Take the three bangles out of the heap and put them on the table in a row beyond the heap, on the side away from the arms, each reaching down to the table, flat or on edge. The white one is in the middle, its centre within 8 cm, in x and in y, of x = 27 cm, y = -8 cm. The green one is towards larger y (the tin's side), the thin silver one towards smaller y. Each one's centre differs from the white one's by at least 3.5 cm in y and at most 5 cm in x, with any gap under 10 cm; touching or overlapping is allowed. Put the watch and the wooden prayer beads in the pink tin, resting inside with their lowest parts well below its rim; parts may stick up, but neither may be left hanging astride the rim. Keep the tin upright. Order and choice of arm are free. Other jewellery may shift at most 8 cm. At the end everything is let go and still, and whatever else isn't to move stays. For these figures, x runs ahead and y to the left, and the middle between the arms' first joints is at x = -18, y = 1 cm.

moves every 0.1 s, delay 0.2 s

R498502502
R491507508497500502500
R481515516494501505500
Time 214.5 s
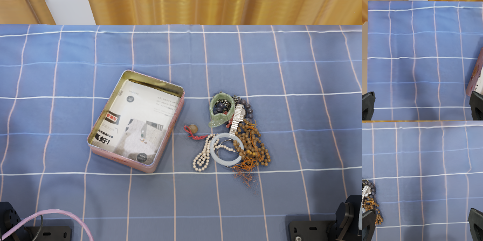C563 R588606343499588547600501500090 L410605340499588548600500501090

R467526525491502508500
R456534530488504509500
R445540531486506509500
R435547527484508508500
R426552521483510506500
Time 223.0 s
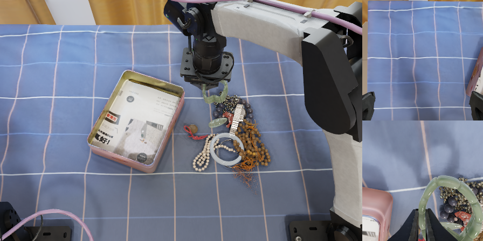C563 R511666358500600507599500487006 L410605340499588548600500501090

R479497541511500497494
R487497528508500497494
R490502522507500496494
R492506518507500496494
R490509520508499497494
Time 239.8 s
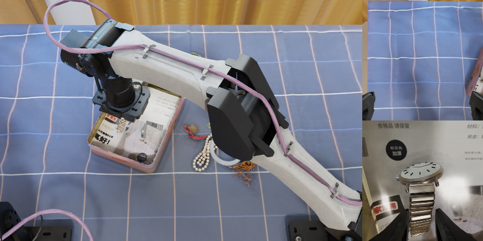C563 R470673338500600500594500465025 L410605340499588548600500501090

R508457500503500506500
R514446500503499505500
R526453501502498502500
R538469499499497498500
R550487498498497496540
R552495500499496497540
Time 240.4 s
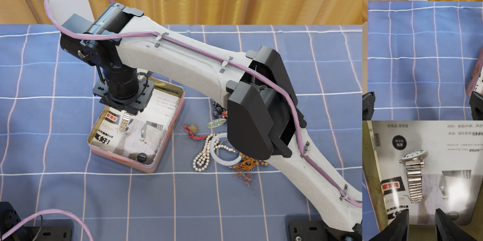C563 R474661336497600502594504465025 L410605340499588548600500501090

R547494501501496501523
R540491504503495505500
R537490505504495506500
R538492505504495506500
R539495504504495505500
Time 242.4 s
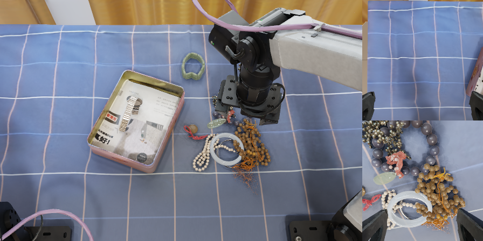C563 R533661332501600497597498476067 L410605340499588548600500501090

R513498501503498501500
R512498502503498501500
R509498501503498501500
R507499501502498501500
R505499501
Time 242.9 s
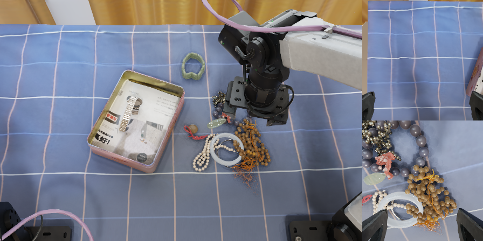C563 R537661331501600497597498478067 L410605340499588548600500501090

R505499502
R504499501
R504499501
R503499501
R502499501
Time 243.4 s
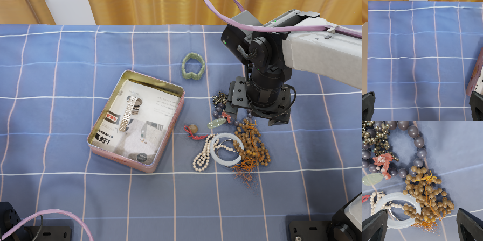C563 R538661331501600497598498479067 L410605340499588548600500501090

hold
hold
hold
hold
hold
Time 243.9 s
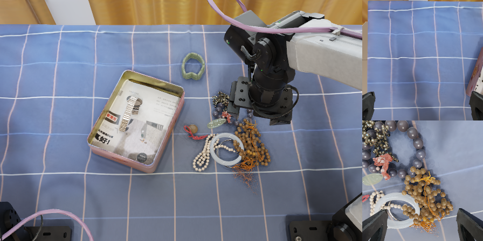C563 R538661331500600498598500479067 L410605340499588548600500501090

R500512499
R500525498
R499535499
R497539502
R495535505
R495530505
R495519505
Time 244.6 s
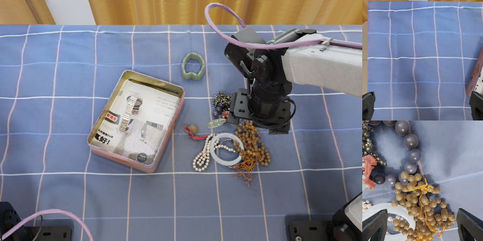C563 R539671330501600498598499479067 L410605340499588548600500501090

R496512504
R498509501
R499507500
R500507498
R501507498
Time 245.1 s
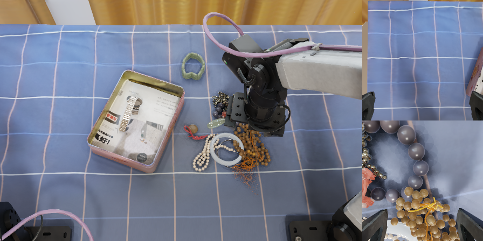C563 R538675331499600500598501479067 L410605340499588548600500501090

R501506498499501499460
R500503499500501499460
R499501499500501500460
R495501500500500502471
R493503500500500503478
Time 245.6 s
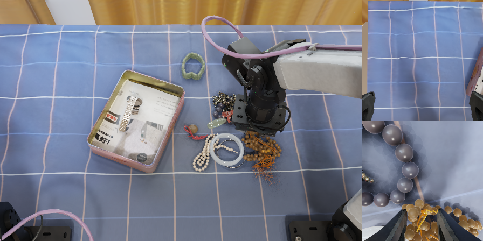C563 R540676331504600499598496479026 L410605340499588548600500501090

R494503500500500503479
R493503500500500503479
R494503500500500503479
R494496500
R494490500
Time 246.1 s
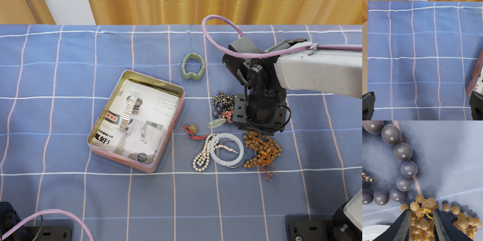C563 R540676331504600499598496478021 L410605340499588548600500501090

R494473500
R493457501500499503482
R492438501500499503484
R493426499500499503484
R494423494499499502484
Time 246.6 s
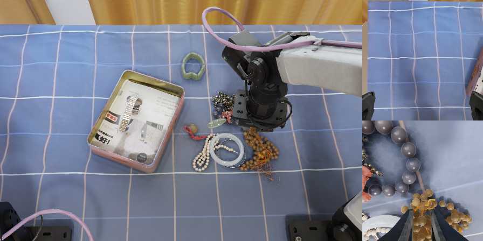C563 R539670332503600499598497478016 L410605340499588548600500501090

R496425487497499500490
R500500500500500500490
R500500500
R502508498
R496489506503500502490
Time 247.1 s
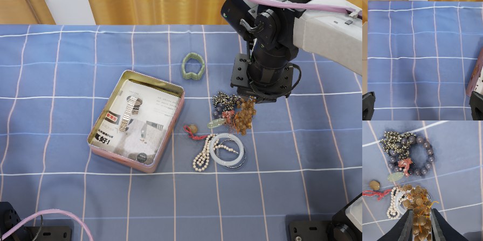C563 R536650335500600503598501479016 L410605340499588548600500501090

R496488506503500502490
R498490504503500502490
R498490504503500502490
R498490504
R498491504
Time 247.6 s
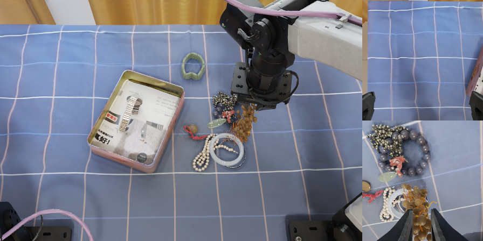C563 R536652334501600501598499479016 L410605340499588548600500501090

R499492502
R500495500
R500497499
hold
hold
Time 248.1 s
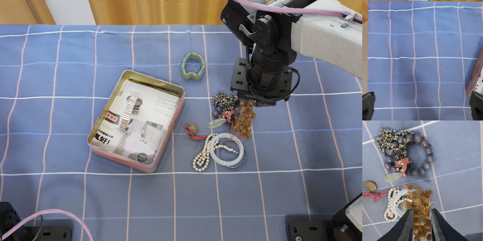C563 R535650335499600504598502479016 L410605340499588548600500501090

hold
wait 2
R496490500499501500490
R492479499499502500490
R484464498498503500490
R478459493497503498490
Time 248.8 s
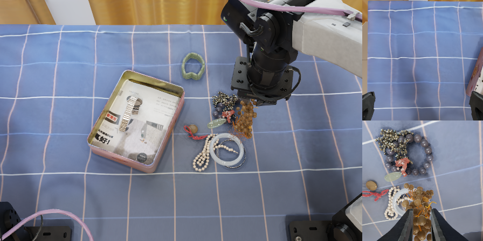C563 R535648336499600505598502479016 L410605340499588548600500501090

R474466489494504497490
R474476486492505495490
R472490484491506494490
R468497484492506495490
R464504485493506495490
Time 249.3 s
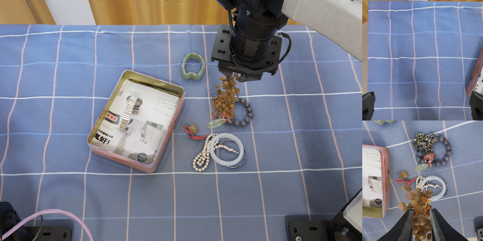C563 R523629337495600508597506477016 L410605340499588548600500501090

R462507487493506496490
R460509489494506496490
R459511489494507496490
R458511488495507498490
R460511487496506498490
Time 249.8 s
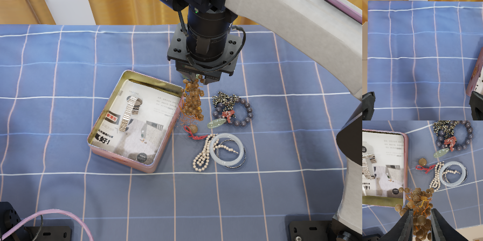C563 R506627333497600505596504473016 L410605340499588548600500501090

R463512485496506500490
R463512485497506502490
R463520486497505503490
R463528487497505503490
R467540492497504502490
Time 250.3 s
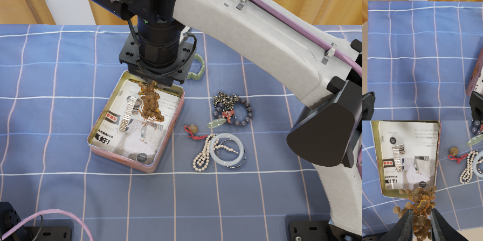C563 R488627330491599508594511468016 L410605340499588548600500501090

R470550496496503500490
R480559498495502495490
R486561500494501493490
R491562500493501491490
R495562500493500490490
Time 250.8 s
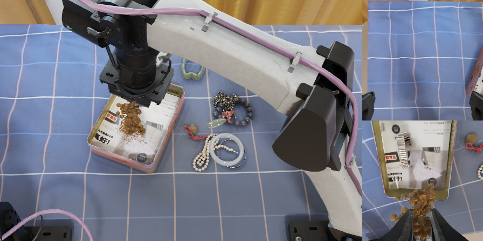C563 R480638328491599506593510465016 L410605340499588548600500501090

R497559501494500492490
R499554501495500494490
R500547502497500497490
R498535501
R499532502
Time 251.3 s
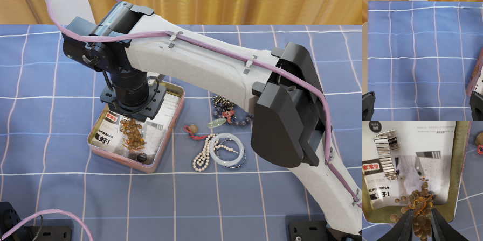C563 R479655328500600501593500464016 L410605340499588548600500501090

R499529503
R501530502497500498490
R502529502497500498490
R502528502497500498490
R504528500497499497490
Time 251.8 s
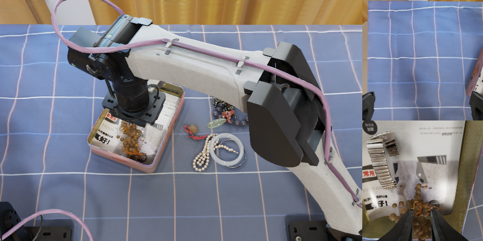C563 R478661329499600502593502464016 L410605340499588548600500501090

R504529499496499497490
R504529499496499497490
R504529500496499496490
R505527499496499496490
R504525498496499496490
